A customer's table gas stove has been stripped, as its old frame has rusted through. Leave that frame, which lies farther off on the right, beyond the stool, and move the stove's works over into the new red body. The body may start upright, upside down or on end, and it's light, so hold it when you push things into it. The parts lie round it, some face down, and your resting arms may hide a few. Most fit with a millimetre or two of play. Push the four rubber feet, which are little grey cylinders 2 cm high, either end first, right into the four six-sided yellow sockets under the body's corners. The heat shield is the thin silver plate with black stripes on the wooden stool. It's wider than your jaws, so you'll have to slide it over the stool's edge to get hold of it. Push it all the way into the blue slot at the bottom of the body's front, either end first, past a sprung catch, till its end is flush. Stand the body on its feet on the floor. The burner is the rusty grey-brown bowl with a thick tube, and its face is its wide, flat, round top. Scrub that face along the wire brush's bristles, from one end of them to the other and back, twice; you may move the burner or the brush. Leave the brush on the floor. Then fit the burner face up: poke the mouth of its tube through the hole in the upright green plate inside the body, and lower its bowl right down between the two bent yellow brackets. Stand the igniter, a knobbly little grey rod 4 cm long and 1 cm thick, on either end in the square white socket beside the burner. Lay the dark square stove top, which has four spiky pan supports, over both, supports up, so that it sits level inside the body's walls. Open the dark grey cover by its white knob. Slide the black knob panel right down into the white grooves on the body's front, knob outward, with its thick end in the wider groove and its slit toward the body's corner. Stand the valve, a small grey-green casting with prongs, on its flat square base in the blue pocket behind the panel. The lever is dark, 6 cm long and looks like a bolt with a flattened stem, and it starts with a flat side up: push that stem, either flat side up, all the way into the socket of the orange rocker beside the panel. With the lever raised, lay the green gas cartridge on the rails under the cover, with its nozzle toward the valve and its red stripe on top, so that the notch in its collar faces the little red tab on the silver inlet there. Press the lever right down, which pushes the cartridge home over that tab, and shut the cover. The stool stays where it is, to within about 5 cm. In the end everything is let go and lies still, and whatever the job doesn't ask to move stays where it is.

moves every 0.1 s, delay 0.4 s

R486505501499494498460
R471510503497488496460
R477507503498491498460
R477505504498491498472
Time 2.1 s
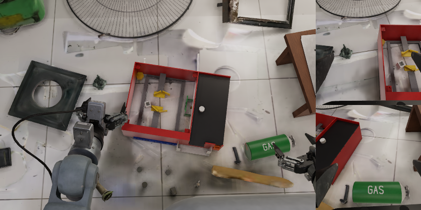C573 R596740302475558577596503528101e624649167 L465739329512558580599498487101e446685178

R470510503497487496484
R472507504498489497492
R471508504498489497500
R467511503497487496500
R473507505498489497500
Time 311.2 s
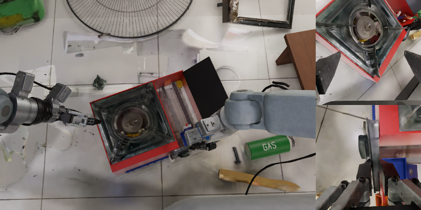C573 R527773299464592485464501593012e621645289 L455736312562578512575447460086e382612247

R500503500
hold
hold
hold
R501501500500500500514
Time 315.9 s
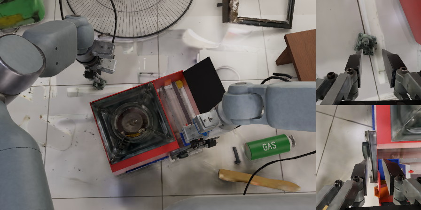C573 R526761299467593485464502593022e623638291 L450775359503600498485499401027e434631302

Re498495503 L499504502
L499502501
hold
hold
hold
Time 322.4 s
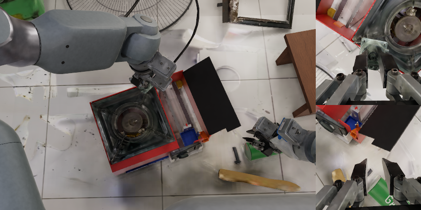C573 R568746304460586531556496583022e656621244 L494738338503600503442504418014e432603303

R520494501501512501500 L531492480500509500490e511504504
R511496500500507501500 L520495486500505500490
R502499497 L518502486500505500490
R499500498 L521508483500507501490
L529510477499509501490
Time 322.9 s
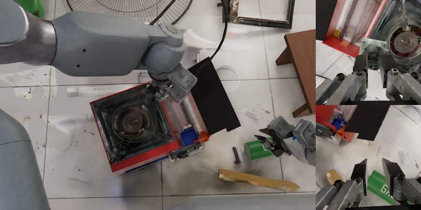C573 R577744305464585539570496572022e658618237 L506734330503600502433503426014e438602305

L527515479500508500490e519521507
L523520481500507500490e516527505
L521524478499507501490
L515514489499504501490
L513516492500503501490e510522501
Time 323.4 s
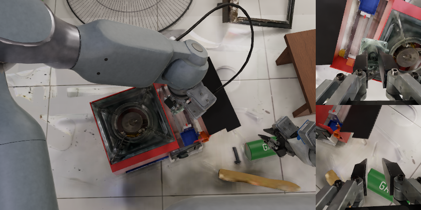C573 R578743305465585540572497569022e658616235 L518736321502600501424503435014e446605307

L514523491500504501490e511530501
L519526481499505500490
L512516490500504500490
L505516498
L502518502e499526496
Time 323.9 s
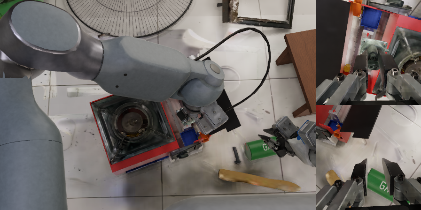C573 R578743305465585540572497569022e658616235 L526745313501600500419501442014e452615309

L501519499e496529495
L502515498
L501511501
L501508503500500501490
L501508502e497518495
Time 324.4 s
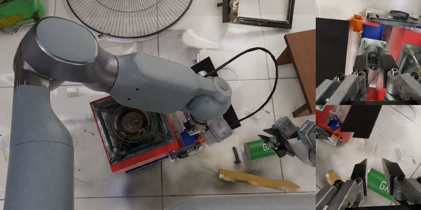C573 R578743305465585540572497569022e658616235 L531755309501600500415501447014e456626308

L501508501e494521494
L501509499
L501507501
L500504503
L501502502e498506498
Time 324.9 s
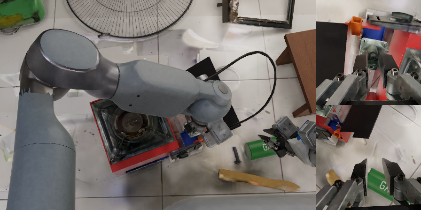C573 R578743305465585540572497569022e658616235 L531760308500600499415500447014e456634307

L501501502e498505498
hold
L499500503
L499500503
hold
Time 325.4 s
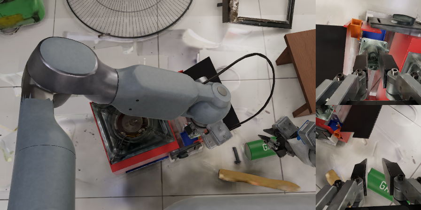C573 R578743305465585540572497569022e658616235 L532762308501600499416500446014e455638306

hold
hold
hold
L498502499
L497505498
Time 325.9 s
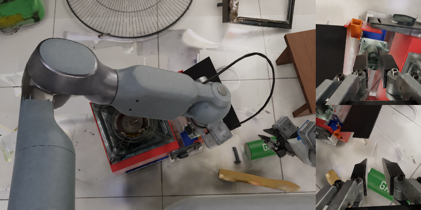C573 R578743305465585540572497569022e658616235 L531762308501600499416500446014e454639305

L497506497
L498507497e496514495
L498508499e495517493
L500508497
L501507499
L501507500
L502507499e499514494
L502507498e499516493
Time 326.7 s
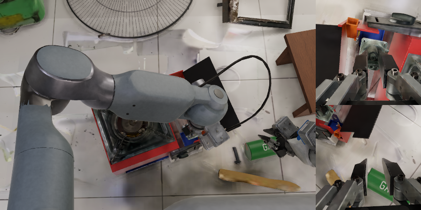C573 R578743305465585540572497569022e658616235 L530765308500600499416500446014e453643304

L501507497
L500507499
L500507500
L501508500e501513494
L502507499e500515493
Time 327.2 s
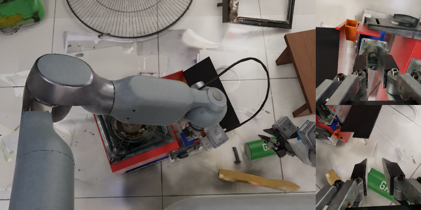C573 R578743305465585540572497569022e658616235 L530768308500600499416500446014e452648301

L502507497
L501507499
L501507500
L502507499e502512494
L502508498e501514493
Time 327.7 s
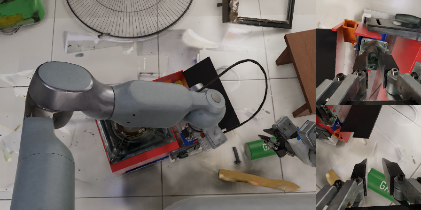C573 R578743305465585540572497569022e658616235 L530772308500600499416500446014e452652299

L501507497
L500507499
L501507500
L502507499
L503507499e502512493
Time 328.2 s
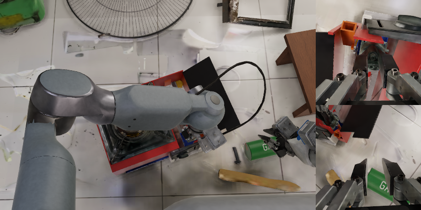C573 R578743305465585540572497569022e658616235 L530775308501600499416500446014e452656297

L502508498e502513492
L502507496
L500507499
L501507501
L502506500
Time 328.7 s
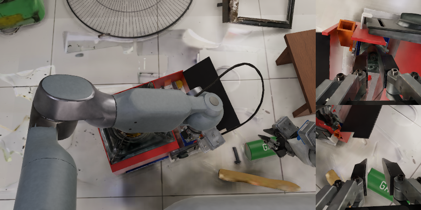C573 R578743305465585540572497569022e658616235 L530778308500600500416500446014e452659295

L503506499e503511493
L503507498e503512492
L502505496
L501505499
L502506500
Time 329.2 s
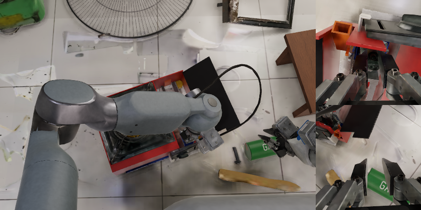C573 R578743305465585540572497569022e658616235 L529782308500600499416500446014e452662294

L502505499
L501503498e502507495
L501501499e502506496
L502501498
hold
